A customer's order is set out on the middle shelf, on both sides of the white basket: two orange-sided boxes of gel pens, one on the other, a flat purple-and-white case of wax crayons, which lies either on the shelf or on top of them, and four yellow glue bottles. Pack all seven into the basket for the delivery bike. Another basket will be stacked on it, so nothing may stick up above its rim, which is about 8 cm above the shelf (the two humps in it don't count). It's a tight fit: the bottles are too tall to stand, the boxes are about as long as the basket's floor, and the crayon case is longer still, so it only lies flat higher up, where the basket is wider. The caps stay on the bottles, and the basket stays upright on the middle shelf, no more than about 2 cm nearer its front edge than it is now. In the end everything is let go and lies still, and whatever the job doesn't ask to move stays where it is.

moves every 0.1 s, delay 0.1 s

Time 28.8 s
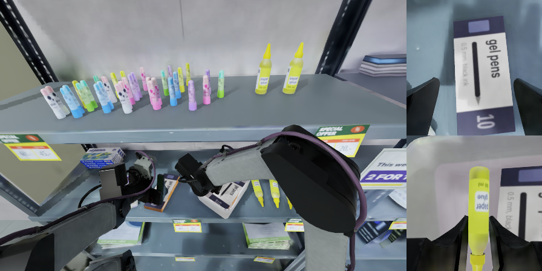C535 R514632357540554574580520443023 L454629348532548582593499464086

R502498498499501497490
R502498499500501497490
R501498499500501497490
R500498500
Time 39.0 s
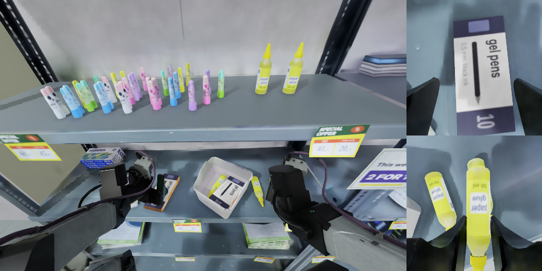C535 R566624337533546582592504461027 L454629348532548582593499464086

R470459484512511502490
R470458486513511504490
R473468489510510503490
R477479491508510502490
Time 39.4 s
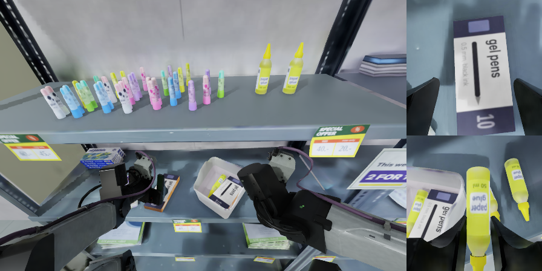C535 R546610334529538588591517463027 L454629348532548582593499464086

R484486493506509501490
R483492497504508500490
R479497500502507500490
R477501502500506499490
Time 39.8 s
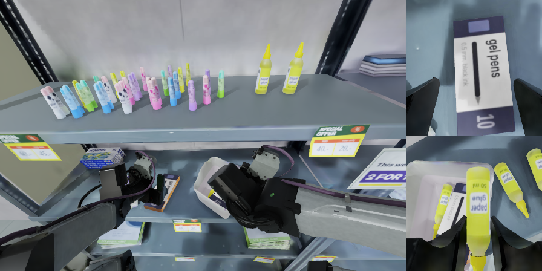C535 R536607334529538588590521461027 L454629348532548582593499464086

R479507506498507498490
R484509509496508497490
R488511509495507497490
R494509505495506496490
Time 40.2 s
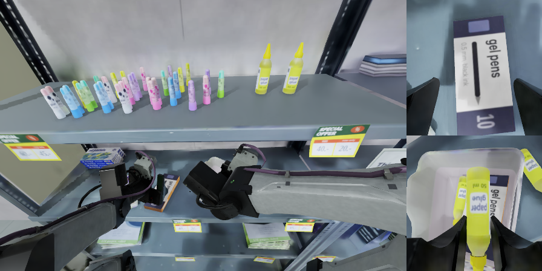C535 R522611338532542585587523456027 L454629348532548582593499464086

R498507503496505496490
R501505503497505496490
R504504503497504496490
R506503502498504496490
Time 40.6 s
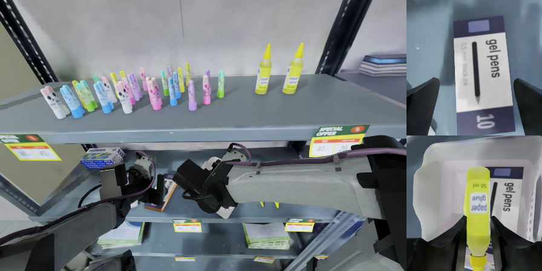C535 R517614341533546583585523453027 L454629348532548582593499464086

R506502501498504495490
R505502502498503495490
R505502501498503495490
R506502501498503495490
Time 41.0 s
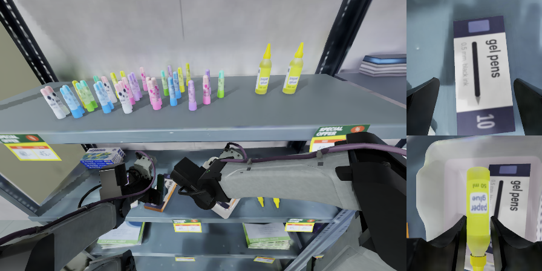C535 R515616343534547581584524451027 L454629348532548582593499464086

R506501500499503495490
R508500499499503495490
R510499497499503494490
R511498497499502494490
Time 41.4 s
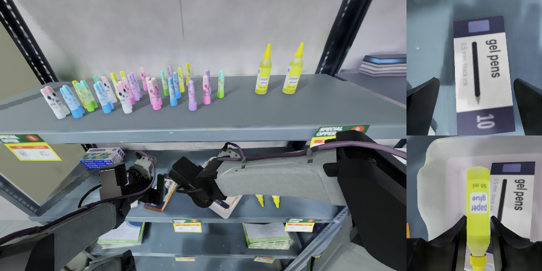C535 R514617344534548581583524450027 L454629348532548582593499464086

R511498496499502494490
R512498496499502493490
R512498496499502494490
R510498497499502494490
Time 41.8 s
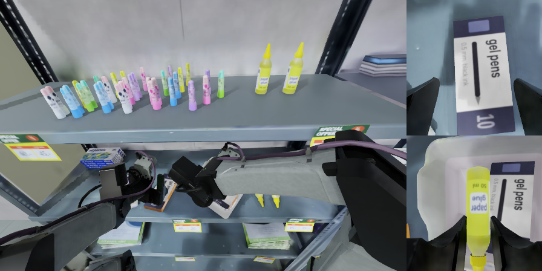C535 R514617344535548580583524450027 L454629348532548582593499464086

R509499498500501495490
R507498499501501496490
R505499500501501497490
R503500499
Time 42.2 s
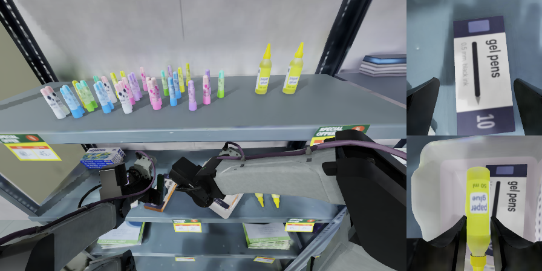C535 R516616343537548580583521449027 L454629348532548582593499464086

hold
hold
hold
hold
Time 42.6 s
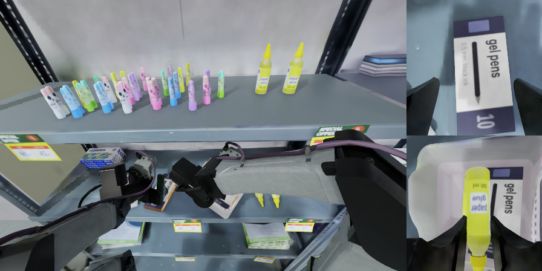C535 R517616343539547579583519448027 L454629348532548582593499464086

R493507513500498502490
R488512525500497503490
R484516533501496504490
R481519535500495506490
R478519532500494508490
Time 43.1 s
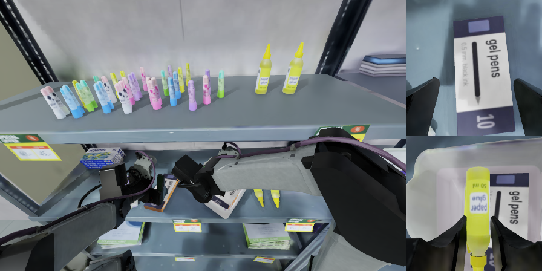C535 R517620349541546579583518447027 L454629348532548582593499464086

R478517528499493509490
R479512522500494508490
R481511517499494508490
R482511513499494508490
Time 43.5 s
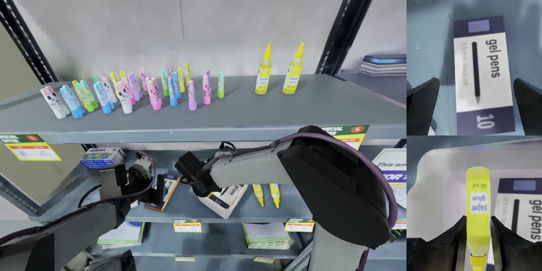C535 R515626356538548579583519448027 L454629348532548582593499464086

R484510512498495508490
R485510511498495507490
R486509509498495506490
R485508508499496507490
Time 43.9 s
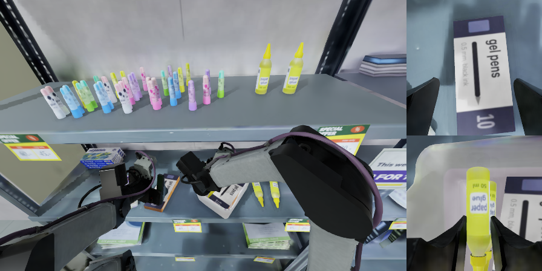C535 R514629358537550578583519449027 L454629348532548582593499464086

R485507508499497508490
R486507508499498509490
R486505508500498509490
R486502508501498509490
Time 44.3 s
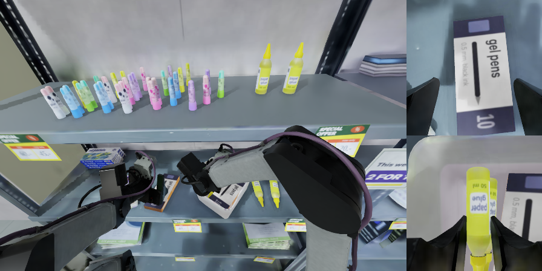C535 R514632358536553577584518448027 L454629348532548582593499464086

R486501507501498509490
R487500506501498508490
R487500506501498508490
R487500506501498508490
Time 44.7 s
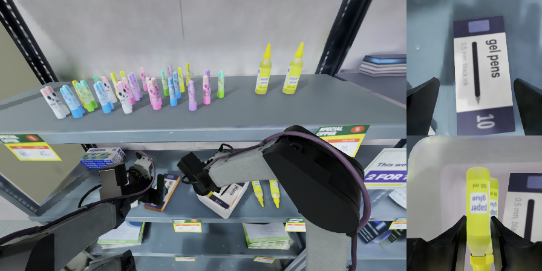C535 R514632359535553577583519448027 L454629348532548582593499464086

R487500506501498508490
R489500506501498507490
R491500504501499505490
R494500502500499503490
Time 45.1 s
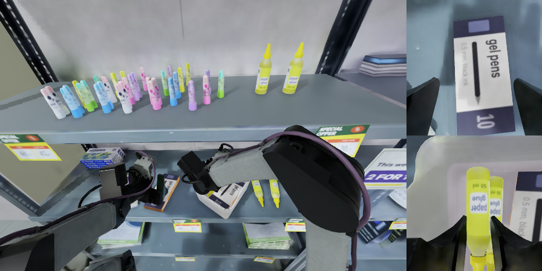C535 R512632360532554578583524449027 L454629348532548582593499464086

R497501500
hold
hold
hold
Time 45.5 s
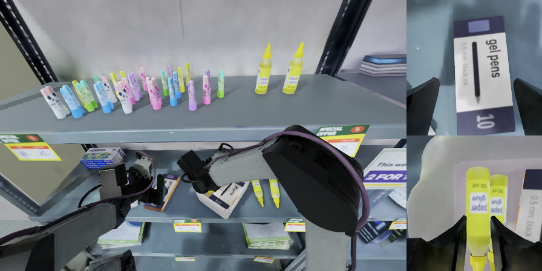C535 R510632360530555578583526450027 L454629348532548582593499464086

hold
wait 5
R501500499500500499514 L504501505499495499500
R501500499500500499509 L508502511499490497500
R506490494502501496506 L509505513500490497500
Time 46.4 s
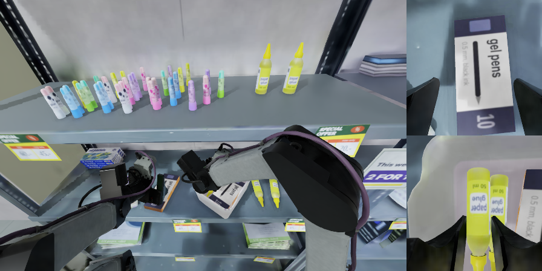C535 R510632360530555578582526450033 L455630348531549582594498466086

R511481487503502492500 L504504514502491498500
R516468483507500487500 L498503513503492499500
R519455481510498484500 L498504511503495500500
R525446481513496484500 L500507509502497501500
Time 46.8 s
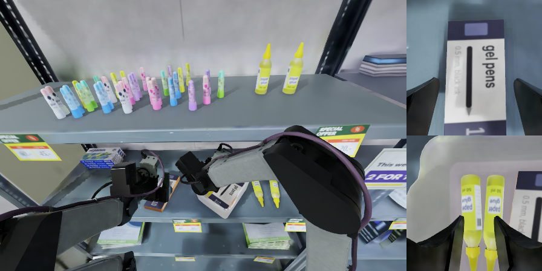C535 R511631359533553578583523450035 L457633351528551582595495471086

R532446482514494484500 L501509508501498501500
R532455485513495485500 L502509506
R532460486511493485500 L502508505501500502500
R532462486510491485500 L502508504501502502500
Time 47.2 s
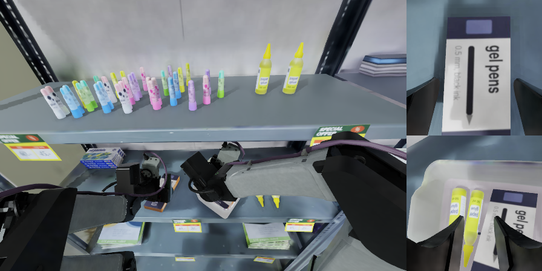C535 R519617353534538586589517458035 L458637352526553580596494473086

R527468488508492488500 L502507502501503502500
R530473490505492489500 L501503503502502502500
R533478491503492489500 L501499503504502502500
R535486491501492489500 L501499502503502502500
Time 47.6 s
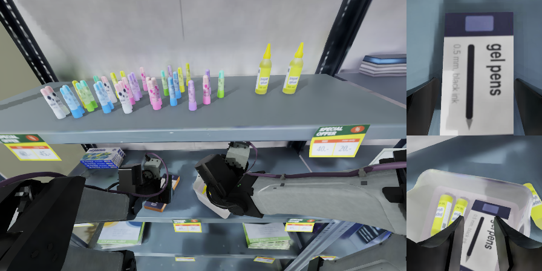C535 R528611348530530590594508466035 L458639352526555579596494472086

R535490492499491492509 L501499502503502502500
R534494493498489494509 L501499501503502502500
R534498493497489496506 L501499501503502502500
R534501494498488498500 L501499501502501501500
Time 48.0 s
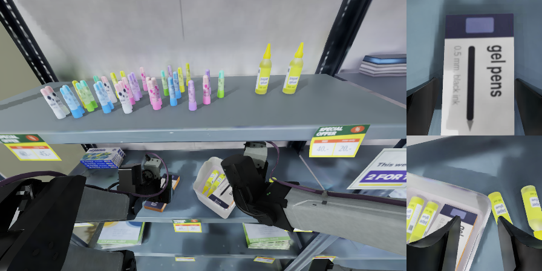C535 R542609346529530591595499470044 L458639353526554580596495472086

R531505496499487500500
R524507497500487501500 L501503498
R516515499498487501500 L501503497
R510521502497486502500 L501503497
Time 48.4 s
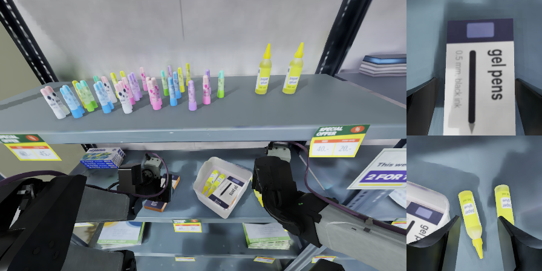C535 R556613343526535590596498473044 L458639354526553581596496471086

R511526502496487502500 L501502498
R506519502498488502500
R503512504500490503500
R503507506501493502500
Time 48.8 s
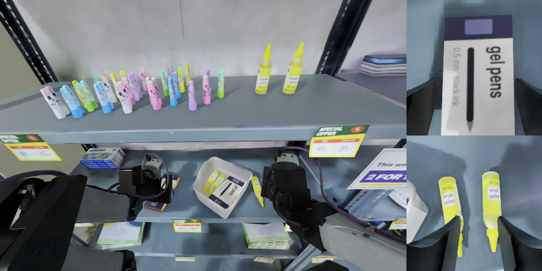C535 R563623342522543587597497477044 L458639353527553580596496471086

R507506505501495502500
R507504505501496501500
R505502504502496501500
R503501504503496501500
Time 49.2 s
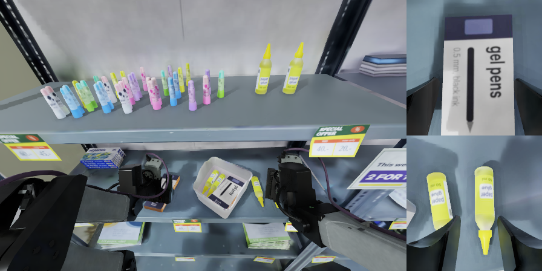C535 R567627342521548585597498477044 L458639353527553580596496471086

R502500504503496501500
R502500504503496500500
R502499505503496500500
R503499505504497500500
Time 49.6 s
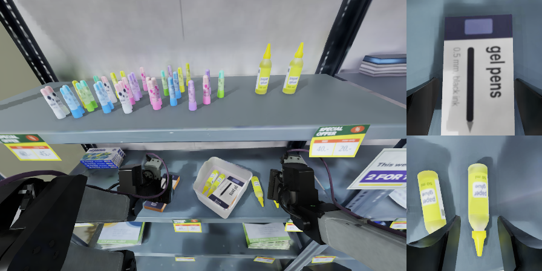C535 R570629342521550584597499476044 L458639353527553580596496471086

R501498504504497500500
R499496504505496500500
R497494504505496499500
R497494504505496499500
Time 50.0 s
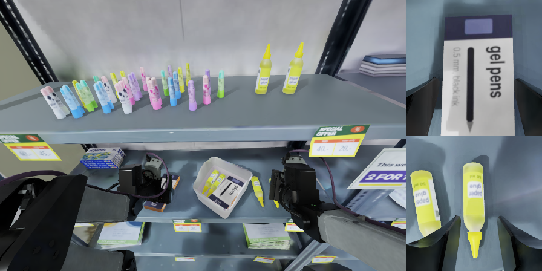C535 R571630342522551583597499475044 L458639353527553580596496471086

R497494504505496499500
R496494504505496499500
R497494504504497499500
R498493504504498500500
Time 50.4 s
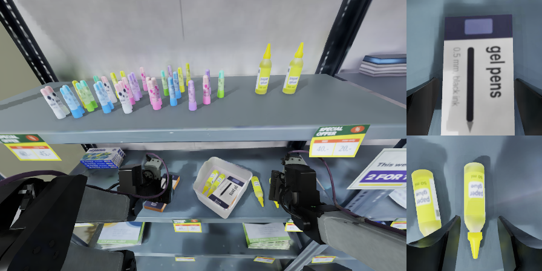C535 R571630342521550584597499477044 L458639353527553580596496471086

R499494503503498500500
R499496502
R500498500
hold
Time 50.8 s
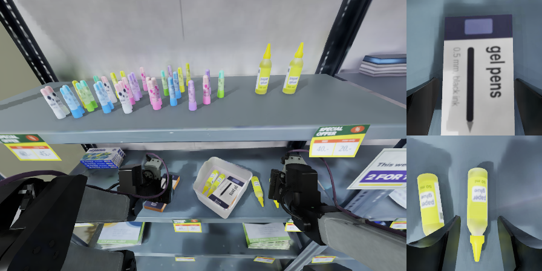C535 R570629343519548586598499479044 L458639353527553580596496471086

hold
hold
hold
hold
L500500500500500500475
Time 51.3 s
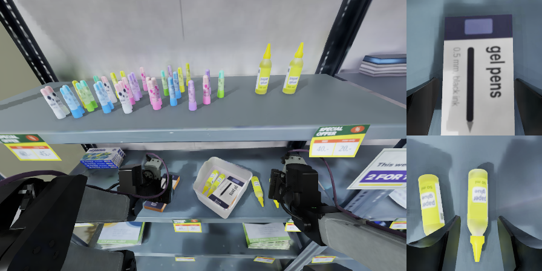C535 R570628344519547586598499479044 L458639353527553580596496471086

L500500500500500500475
L500500500500500500484
L500500500500500500487
L500500500500500500487
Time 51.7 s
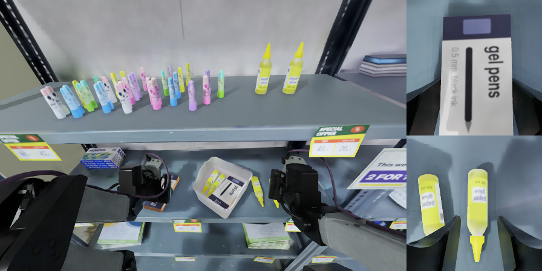C535 R570628344519547586598499479044 L458639353527553580596496471075

L500500500500500500487
L500497493497500500490
L500494486494500499490
L504485480494500498490
L509477478495500496490
L519463481500502495490
L526453484504503494490
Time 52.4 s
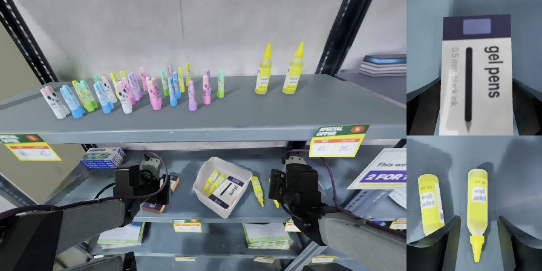C535 R570628344519547586598499479044 L460634348528554580595494470075

L533446488507504494490
L536443492510503494490
L537455494507503495490
L535466497505503496490
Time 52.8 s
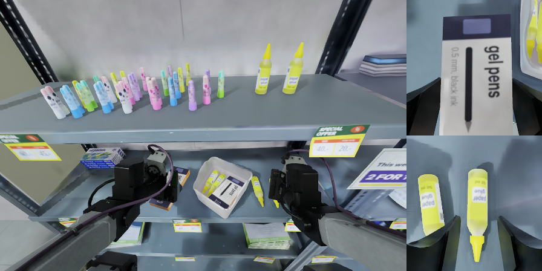C535 R570628344519547586598499479044 L473619344539543581591493460075

L533472500505502496490
L523474504505500497490
L526474504506500497490
L531471506507501496490
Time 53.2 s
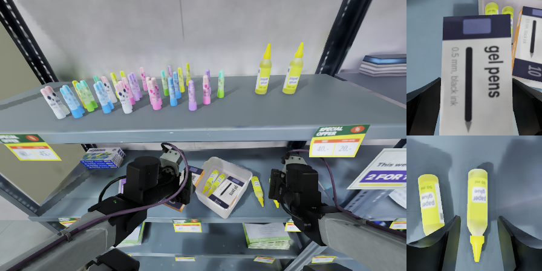C535 R570628344519547586598499479044 L485616341547542578587492452075

L540469504508504495490
L531467508508502494490
L532467509508502493490
L533468509508502493490
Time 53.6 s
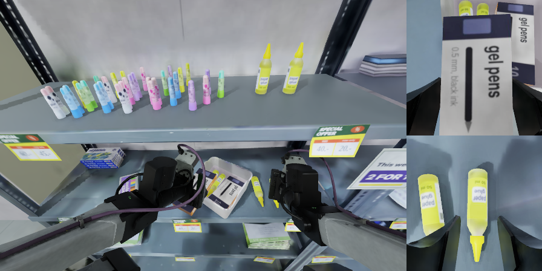C535 R570628344519547586598499479044 L495617338552545573583492445075

L538469507508503493490
L534470508507502493490
L523469511508500492490
L519471513507499493490
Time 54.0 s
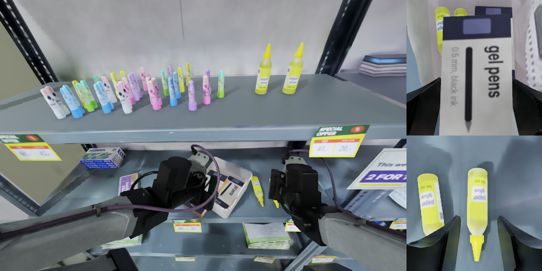C535 R570629343519548586598499479044 L505617336557545568579492439075

L518473512506499493490
L520476510506500494490
L518476510506500494490
L517475510506499494490
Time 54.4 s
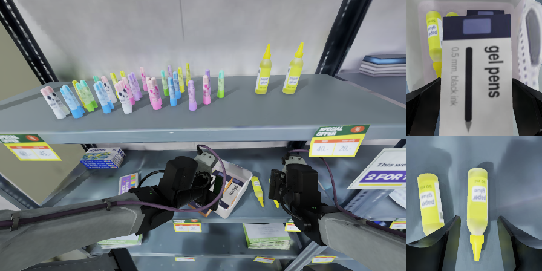C535 R570629343519548586598499479044 L509618336558546567578492438075

L516474511506499494490
L517474511506499494490
L516475511505499494490
L514475511505499494490
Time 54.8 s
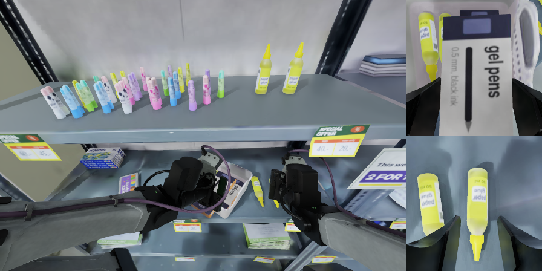C535 R570629343519548586598499479044 L511619336559547566577492436075

L511474511506498493490
L509474510506498493490
L509475510506498493490
L508476510505498494490
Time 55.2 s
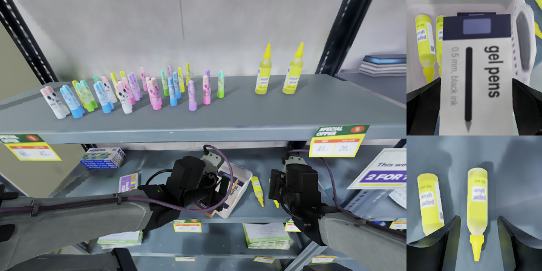C535 R570629343519548586598499479044 L513618336560546565577492436075

L507476510505498494490
L506478509505499495490
L504484506504499496490
L502492503502499498490
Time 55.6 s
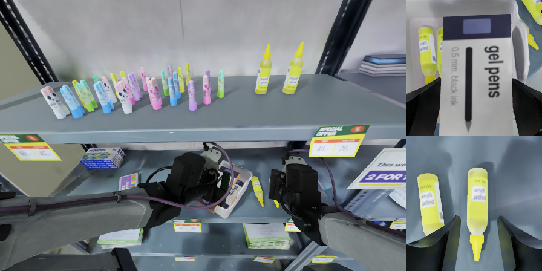C535 R570629343519548586598499479044 L514614338561542568577491437075

L500496502
L500497501
L500498500
hold
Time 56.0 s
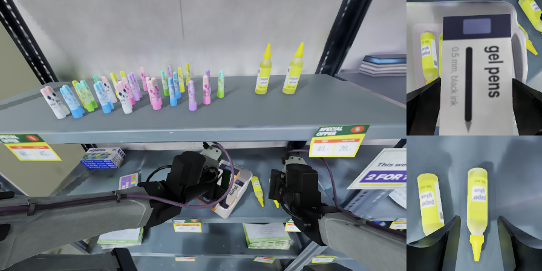C535 R570629343519548586598499479044 L515612339561540569577491437075

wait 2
R503504507502503500500 L505500504499502498490
R505509513503505500500 L510500509498504496490
R502514516502503502500 L514501512497505496490
R499513517502502504500 L516505513495505496490
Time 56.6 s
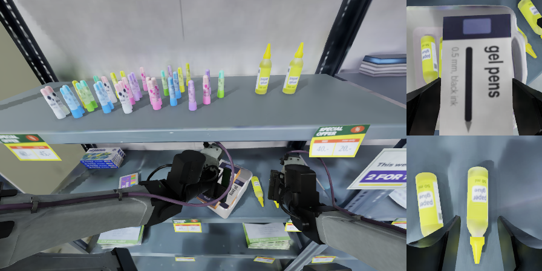C535 R570632344519550584598499479044 L515612340561539569577490437075

R499506516504502504500 L516507509494506497490
R499503516504502504500 L515508507494506497490
R500504514503500502500 L514509506493506498490
R501505512501499500500 L513511505491506498490
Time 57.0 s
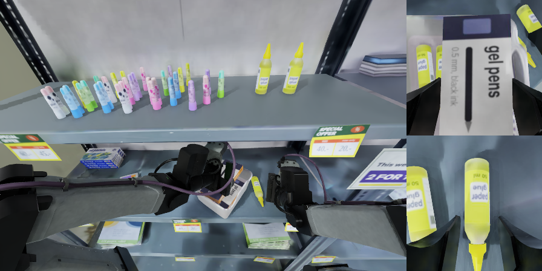C535 R571638345520554582597499477044 L519613345563540566576486436075

R501500512 L513515504489506499490
R499496511503499500500 L511521502486506499490
R499496509 L509527500484505500490
R499496509 L507532500482504501490
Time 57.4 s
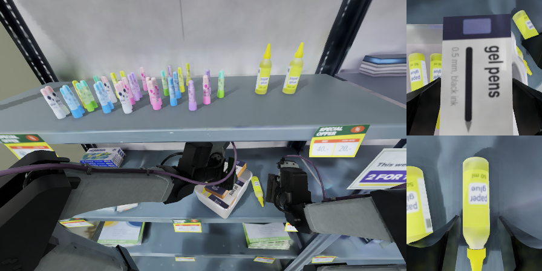C535 R571640346520554581597499477044 L522613348565542563574481436075

R499496509 L505534496483504502490
R499496509 L503534493485504503490
R499496508 L501533490487504503490
R500496506 L499535487488503504490
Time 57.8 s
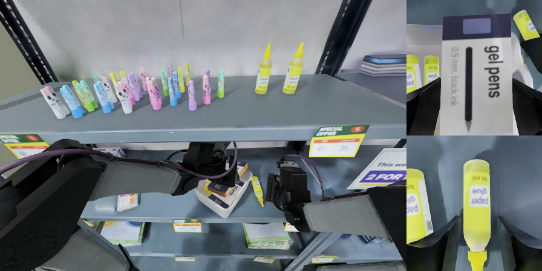C535 R571640347520554582597499477044 L525617351567546559574474438075

R500496504 L498537485488503505490
R500496504 L496540483488503506490
R500496503 L495542482488503508490
R500497503 L494545481488502508490
